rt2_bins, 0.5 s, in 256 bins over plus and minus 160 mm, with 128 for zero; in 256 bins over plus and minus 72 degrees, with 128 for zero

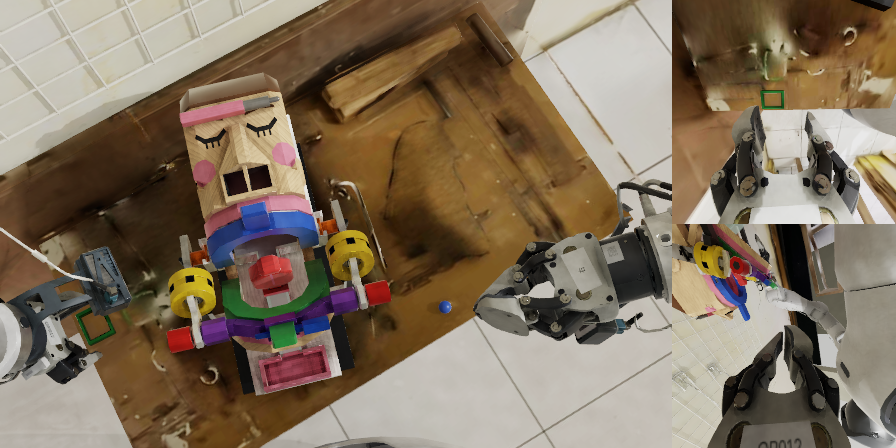R 271 -157 331, 1 96 -28, -96 9 25, 0. L 387 250 72, 9 -33 -94, -97 -24 -1, 56. Camera 175 1 1114, 25 -6 -97, -25 -97 0

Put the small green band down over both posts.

0 128 128 128 128 128 128 255 137 134 120 133 130 127 140
